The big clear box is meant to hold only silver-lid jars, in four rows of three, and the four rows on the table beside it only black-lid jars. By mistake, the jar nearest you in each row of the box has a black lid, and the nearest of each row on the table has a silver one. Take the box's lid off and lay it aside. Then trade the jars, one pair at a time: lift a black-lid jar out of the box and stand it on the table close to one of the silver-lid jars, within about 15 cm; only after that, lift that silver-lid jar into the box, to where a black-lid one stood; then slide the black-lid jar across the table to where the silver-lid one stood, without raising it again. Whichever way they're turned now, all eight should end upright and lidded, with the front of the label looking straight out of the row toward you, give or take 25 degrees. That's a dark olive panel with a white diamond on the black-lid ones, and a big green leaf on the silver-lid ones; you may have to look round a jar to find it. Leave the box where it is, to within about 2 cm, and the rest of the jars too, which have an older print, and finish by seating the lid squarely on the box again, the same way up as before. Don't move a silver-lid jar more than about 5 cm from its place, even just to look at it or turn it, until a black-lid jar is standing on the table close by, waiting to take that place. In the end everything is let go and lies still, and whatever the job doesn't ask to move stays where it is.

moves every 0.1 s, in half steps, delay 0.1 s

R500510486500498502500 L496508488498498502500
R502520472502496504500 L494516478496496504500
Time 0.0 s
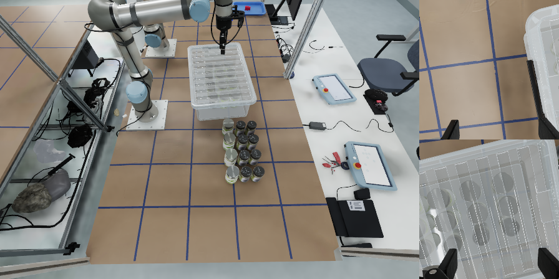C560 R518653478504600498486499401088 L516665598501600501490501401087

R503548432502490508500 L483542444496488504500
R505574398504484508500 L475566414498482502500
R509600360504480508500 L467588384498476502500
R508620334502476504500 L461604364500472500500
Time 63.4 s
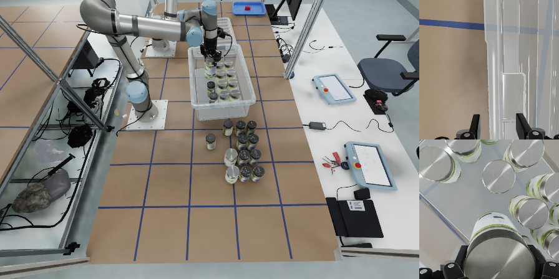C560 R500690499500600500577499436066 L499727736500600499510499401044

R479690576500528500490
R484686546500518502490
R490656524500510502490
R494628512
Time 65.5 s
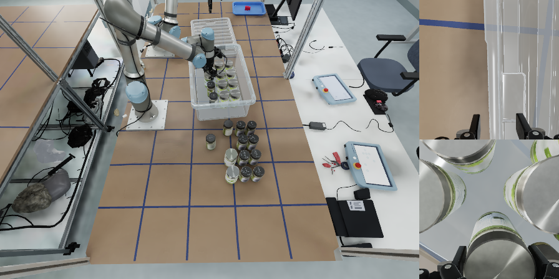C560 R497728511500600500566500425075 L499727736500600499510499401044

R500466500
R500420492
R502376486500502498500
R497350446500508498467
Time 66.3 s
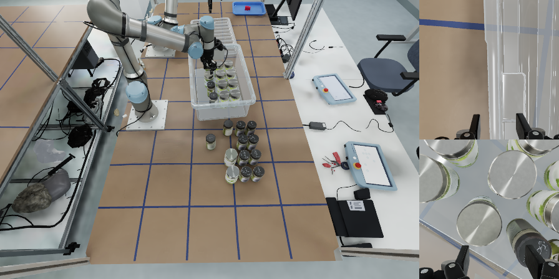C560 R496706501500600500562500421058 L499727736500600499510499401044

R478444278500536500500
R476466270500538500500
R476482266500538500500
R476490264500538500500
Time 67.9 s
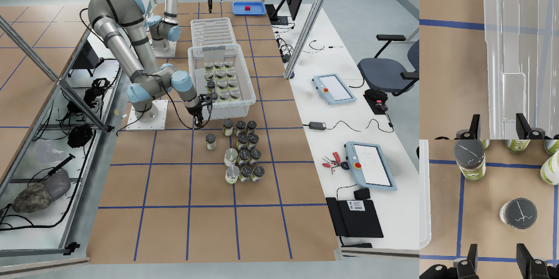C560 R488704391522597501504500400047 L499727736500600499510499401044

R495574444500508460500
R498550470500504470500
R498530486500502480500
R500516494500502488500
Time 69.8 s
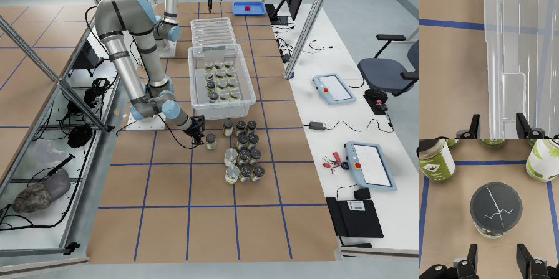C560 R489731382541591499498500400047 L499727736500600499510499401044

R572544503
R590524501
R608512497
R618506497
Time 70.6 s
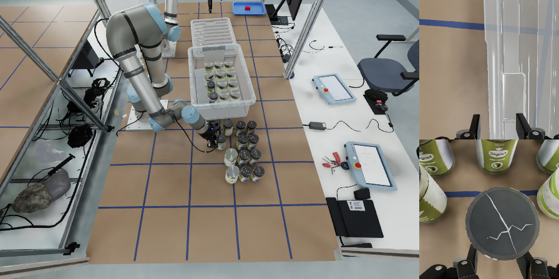C560 R511738382541591500498500400047 L499727736500600499510499401044

R560502499
R538502500
R520502500
R510502500
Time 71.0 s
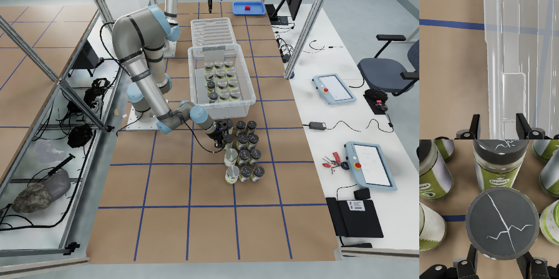C560 R519738382541591500498500400047 L499727736500600499510499401044

R504502500
hold
hold
R496500500
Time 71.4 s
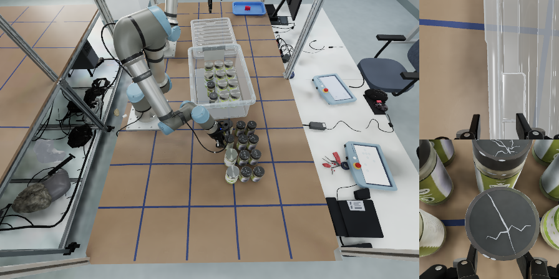C560 R520738382541591500498500400047 L499727736500600499510499401044

R496500500
R496500500
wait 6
R488496500
R476492500
R476478500
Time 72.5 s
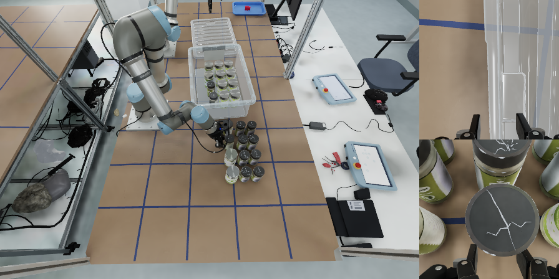C560 R520738382541591500498500400047 L499727736500600499510499401044

R480464500
R486422500500502512500
R492384500500502524500
R492342518498502536500
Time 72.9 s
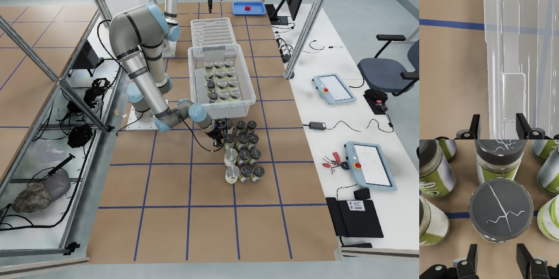C560 R517733382540592500498501400047 L499727736500600499510499401044

R490314538500504544500
R483318586500506548527
R475332626500510548527
R470368668500512548527
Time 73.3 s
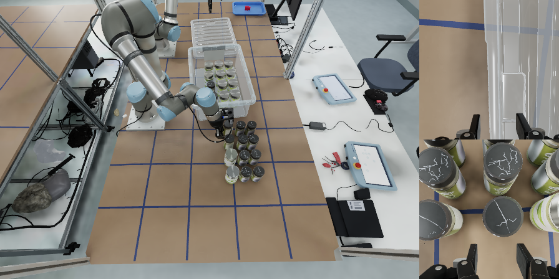C560 R516714386524597500497501400047 L499727736500600499510499401044

R466400694502514548526
R464434712502516538513
R462458722500516526500
R462474726500518514500
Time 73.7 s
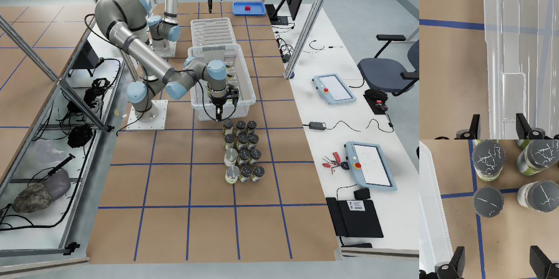C560 R512701409505600500491501400074 L499727736500600499510499401044

R464486730498518506500
R462498732500518504500
R462504732500518502500
R462514732500518502500
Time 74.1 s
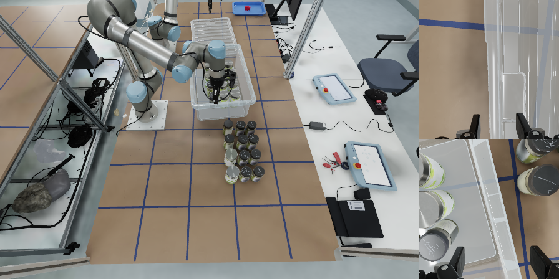C560 R508698436500600500483500401074 L499727736500600499510499401044

R462520730500518500500
R464534724500516500500
R466548716500516500500
R472566684500514500500
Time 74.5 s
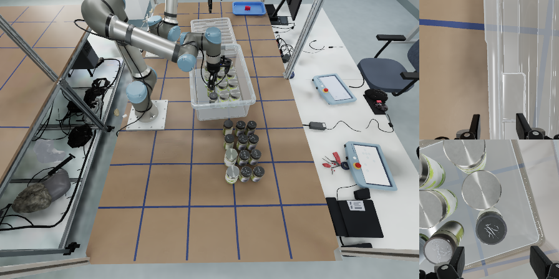C560 R504701464500600500476500403074 L499727736500600499510499401044

R476580652500512500500
R483576604500508500500
R489570566
R492550536
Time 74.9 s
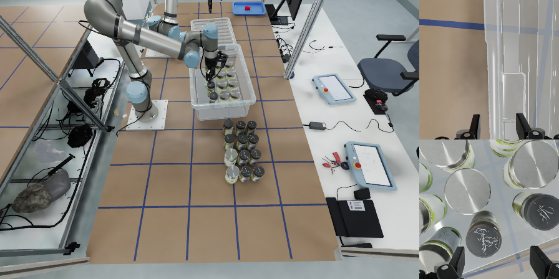C560 R501709483500600500471500404074 L499727736500600499510499401044

R496532518
R498518508
R500510504
R500506502
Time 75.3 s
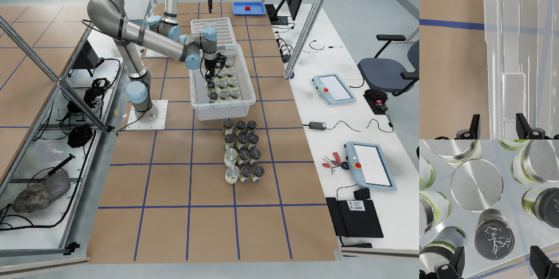C560 R501713487500600500471500404074 L499727736500600499510499401044

R500506502
R500504500
hold
hold
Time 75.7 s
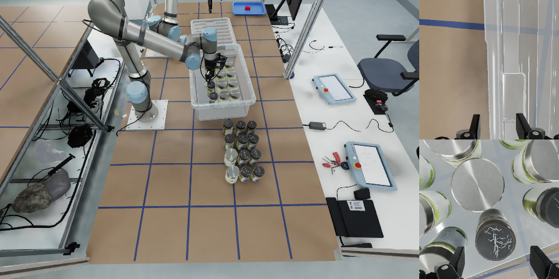C560 R501714487500600500471500404074 L499727736500600499510499401044

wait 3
R500518500
R500536502
R500564502
R500588502
R500586502
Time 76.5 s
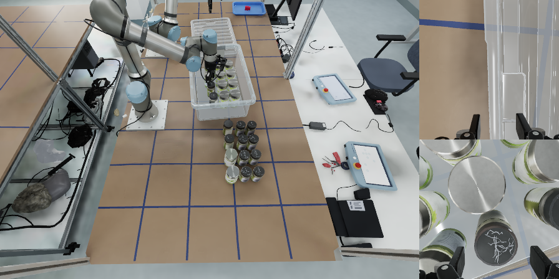C560 R501718487500600500471500404074 L499727736500600499510499401044

R500578500
R500554500
R500532500
R500516500500500500460
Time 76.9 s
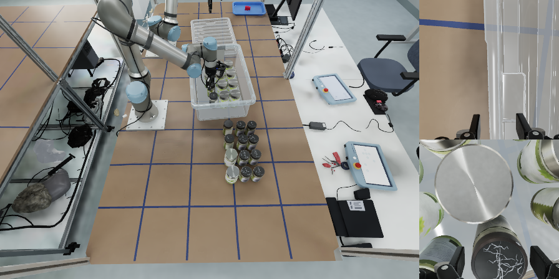C560 R501727487500600500471500404074 L499727736500600499510499401044

R500508500500500500460
R500502500500500500460
hold
R500482500500500500460
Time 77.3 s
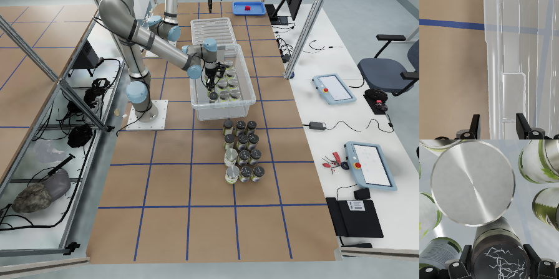C560 R501729487500600500471500404058 L499727736500600499510499401044

R500466500500500500460
R500436500500500500460
R502406500500500500460
R502408500
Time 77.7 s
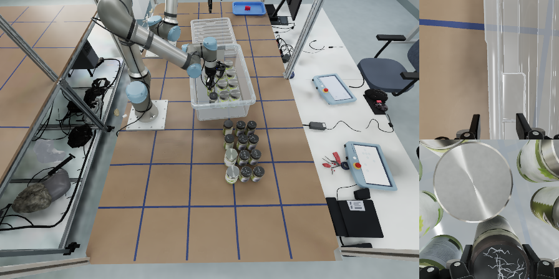C560 R500726487500600500471500404058 L499727736500600499510499401044

R502416500
R502440500
R502460500
R502476500
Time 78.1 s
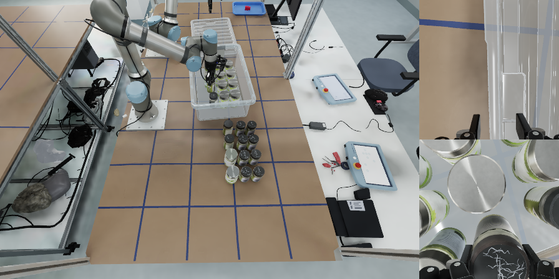C560 R501716487499600500471500404058 L499727736500600499510499401044

R502486500
R502492500
hold
hold
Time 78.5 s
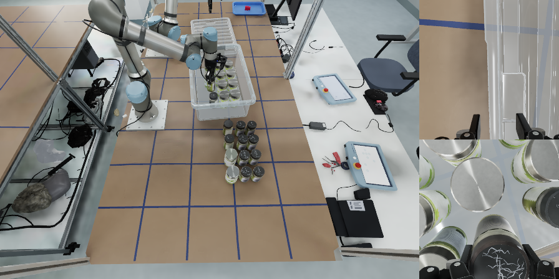C560 R501714487499600500471500404058 L499727736500600499510499401044

hold
hold
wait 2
R498504500
R498504500
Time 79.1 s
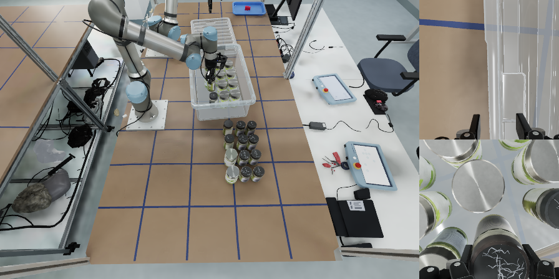C560 R501713487500600500471500404058 L499727736500600499510499401044

hold
hold
hold
hold
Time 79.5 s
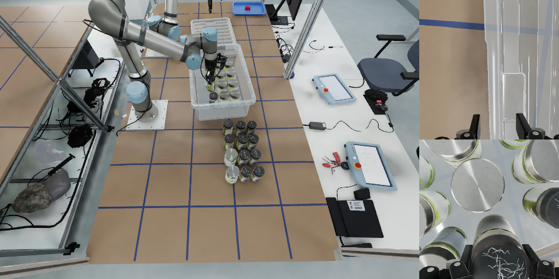C560 R501714487500600500471500404058 L499727736500600499510499401044

hold
R500482500
R498466500
R500420486500504500490
R502376472500508498490
R501348432500518498490
R501330396500528498490
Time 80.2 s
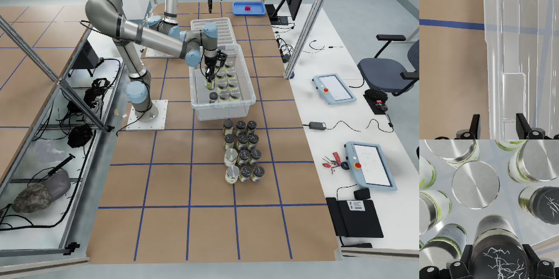C560 R500706485499600500469500405058 L499727736500600499510499401044

R501344354500538498490
R500360322500546498490
R498390296500552498490
R498414280500556498490
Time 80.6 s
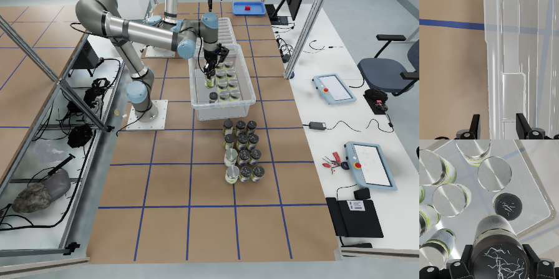C560 R501688470499600500456500410058 L499727736500600499510499401044

R498440270500558500490
R498458264500560500490
R496472260500562500490
R496482258500562498490
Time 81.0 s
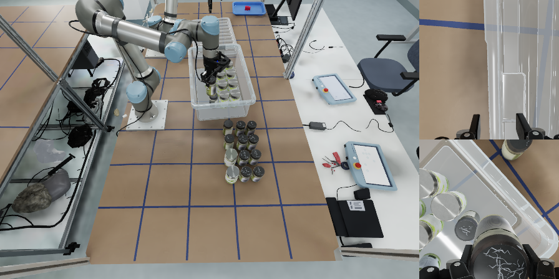C560 R501680442499600500436500423058 L499727736500600499510499401044

R496492256500562498490
R496498256500562498490
R498512256500562500490
R498524258498562500490
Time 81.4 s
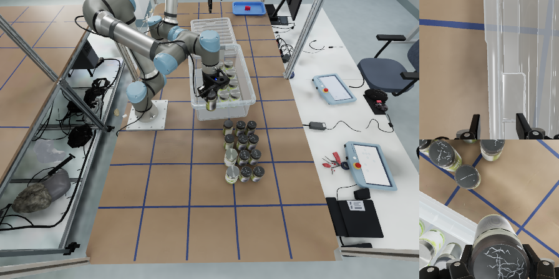C560 R501679413500600500418500442058 L499727736500600499510499401044

R498546262498560500490
R498566268498560500490
R498600284500554498490
R498628300500552498490
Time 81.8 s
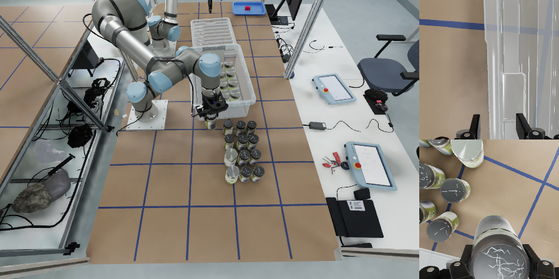C560 R501684385499600500406499465058 L499727736500600499510499401044

R498660332500542498490
R499684360500536500490
R497692400500526500490
R497688432500518500490
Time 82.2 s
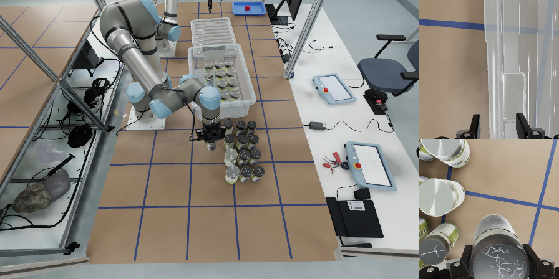C560 R501702363500600500401500483058 L499727736500600499510499401044

R498660458500512500490
R498632476500506500490
R498596488
R498570494
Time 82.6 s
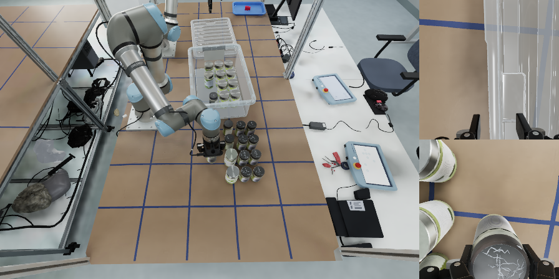C560 R501722357500600500401500489058 L499727736500600499510499401044

R498544498
R500526498
R500514498
R500508498
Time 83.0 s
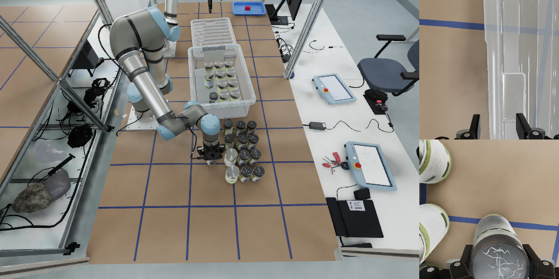C560 R500729357500600500401500489058 L499727736500600499510499401044

hold
hold
hold
hold
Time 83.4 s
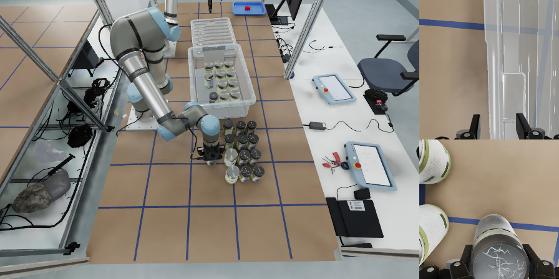C560 R500730356500600500401500489058 L499727736500600499510499401044

hold
R500498500500500500517
R500498500500500500517
R500496500500500500517
R500496500500500500517
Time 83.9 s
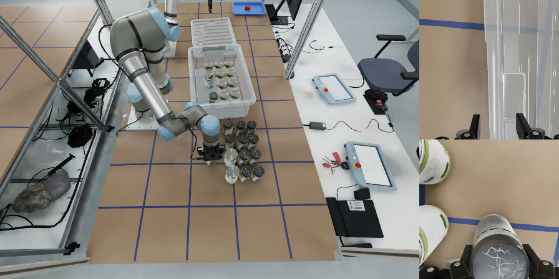C560 R500730356500600500401500489060 L499727736500600499510499401044

R500480502500500500512
R502464500
R510428500498508500506
R518398500498516500506
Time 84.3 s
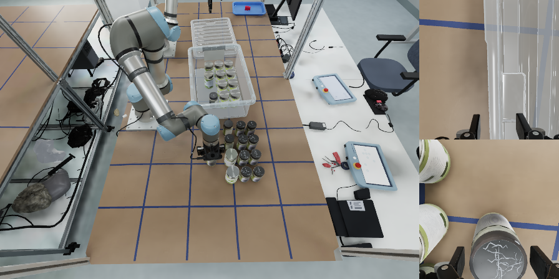C560 R500728357500600501401500490074 L499727736500600499510499401044

R540400500498538500506
R560412501500558500506
R592438501500590498500
R620462503500618498500
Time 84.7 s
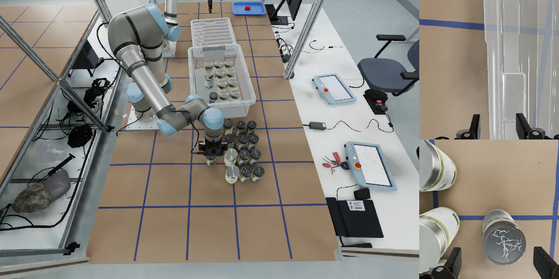C560 R504717356499600500400499503080 L499727736500600499510499401044

R626480503500624500500
R626490505500624500500
R602496503500600500500
R580498503500578500500
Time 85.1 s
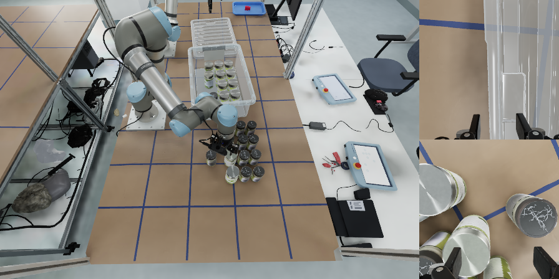C560 R518714357500600500414500550080 L499727736500600499510499401044

R552500501500550500500
R532500502500530500500
R518500502500514500500
R510498502500506500500
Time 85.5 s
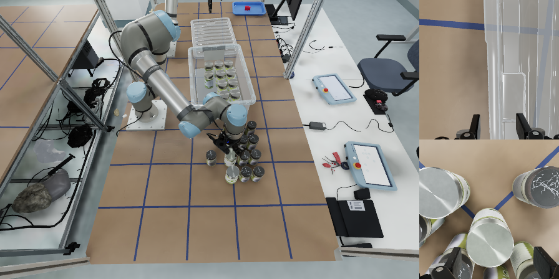C560 R526714357500600500429500571080 L499727736500600499510499401044

R506498500
hold
hold
hold
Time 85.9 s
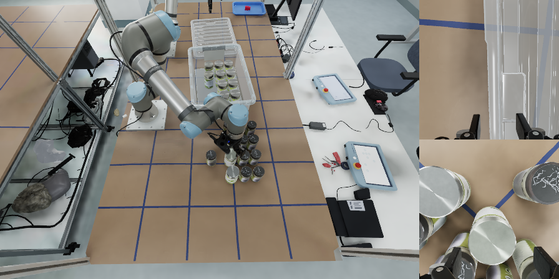C560 R527714357500600500430500572080 L499727736500600499510499401044

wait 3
R500512500
R502522498
R504550498
R502574498
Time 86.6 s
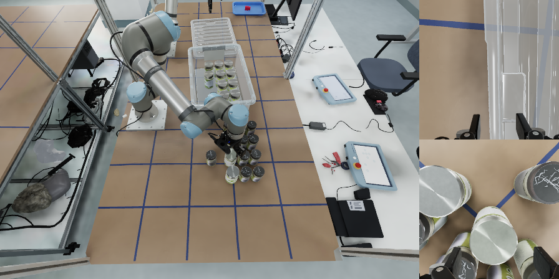C560 R527714357500600500430500572080 L499727736500600499510499401044

R502584500
R500584500
R500570500
R500558502
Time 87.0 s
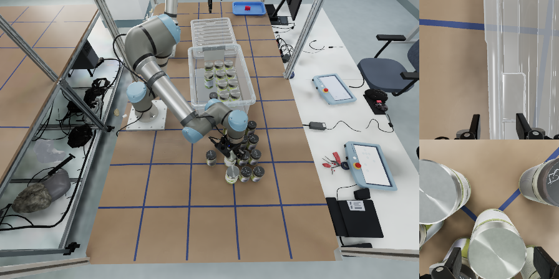C560 R527723356500600500430500572080 L499727736500600499510499401044

R500538502
R498524502
R498514502500502500460
R498508500500502500460
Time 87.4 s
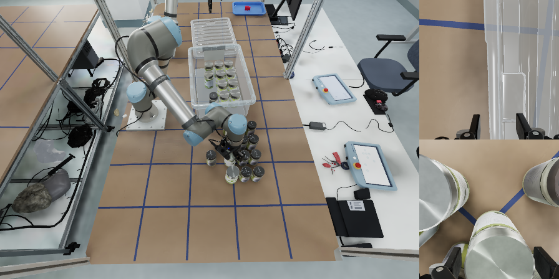C560 R528729356500600500430500572080 L499727736500600499510499401044

R498504500500502500460
R498500500
R498484500500500500460
R498468502500500500460
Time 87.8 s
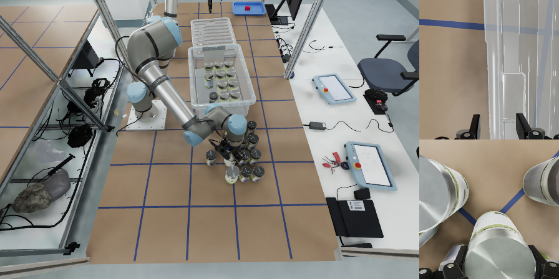C560 R528729356500600500431500572067 L499727736500600499510499401044

R498438502500500500460
R500406500
R502406498
R502414498
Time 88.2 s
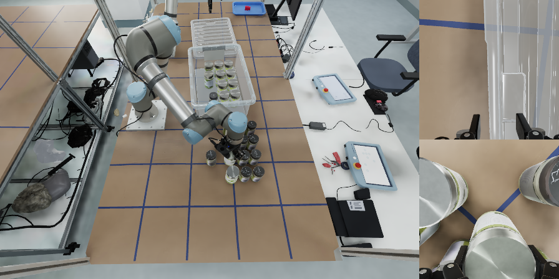C560 R527724357500600500431499572067 L499727736500600499510499401044

R502438498
R502458498
R502474498
R500484498
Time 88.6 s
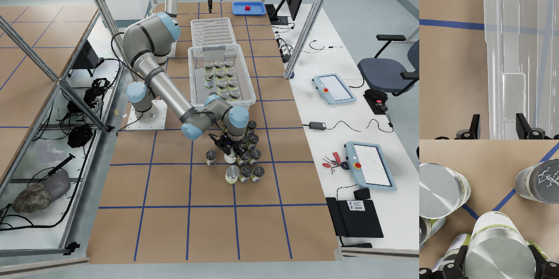C560 R527716357500600500431499572067 L499727736500600499510499401044

R500490498
R500496498
hold
hold
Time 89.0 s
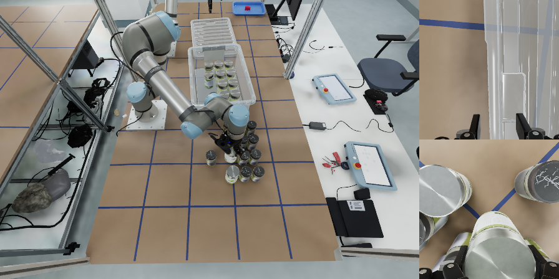C560 R527714357500600500431500572067 L499727736500600499510499401044

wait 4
R500504502
R498504502
hold
hold
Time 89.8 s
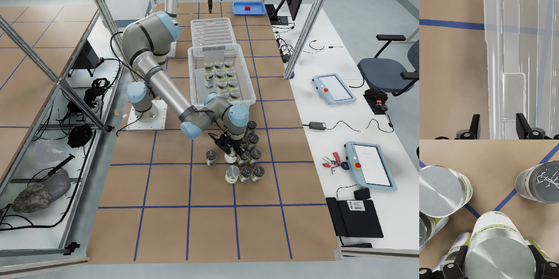C560 R527714356500600500431500572067 L499727736500600499510499401044

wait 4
R500484500
R500468502
R498424512500496500490
R498382520498492500490
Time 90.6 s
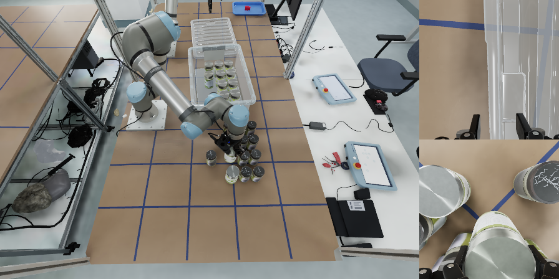C560 R527714357500600501431499572067 L499727736500600499510499401044

R493350554498480500490
R485330584498468500490
R477338624500454500490
R470350654500442498490
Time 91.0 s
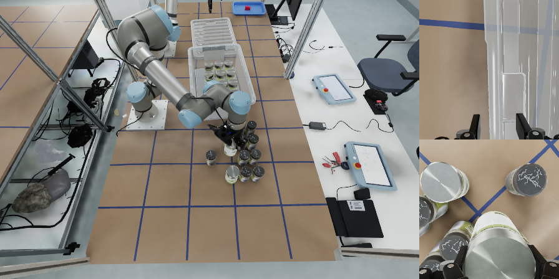C560 R526698362499600500426499567067 L499727736500600499510499401044

R464378682500432498490
R458404700500426498490
R454434714500422500490
R452454720500420500490
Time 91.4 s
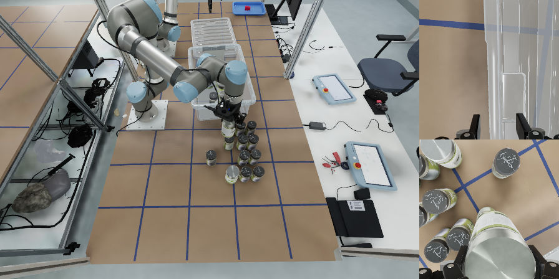C560 R522683383500600500411499545067 L499727736500600499510499401044

R452470726500418500490
R450482727500416500490
R450490729500416498490
R450494729500416498490
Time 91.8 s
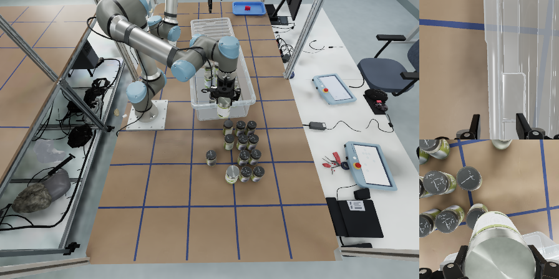C560 R517679410499600500401499512067 L499727736500600499510499401044

R450500729500416498490
R450504729500416498490
R452516726500416498490
R452526724500416500490
